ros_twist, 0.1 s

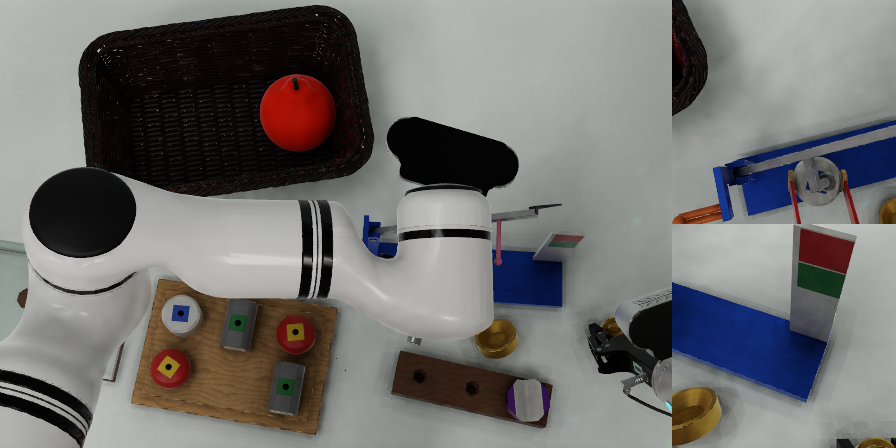R 286 -247 20, 47 16 -87, 33 -94 0, 28. L 305 -39 135, 17 -5 -98, -29 -96 0, 44. Camera 93 41 1025, 29 0 -96, 1 -100 0

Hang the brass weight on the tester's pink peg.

right_twist: {linear: {x: 0.000, y: 0.003, z: 0.076}, angular: {x: 0.00, y: 0.00, z: 0.00}}
right_gripper: {position: 0.000}
left_twist: {linear: {x: 0.000, y: 0.000, z: 0.000}, angular: {x: 0.00, y: 0.00, z: 0.00}}
left_gripper: {position: 0.043}
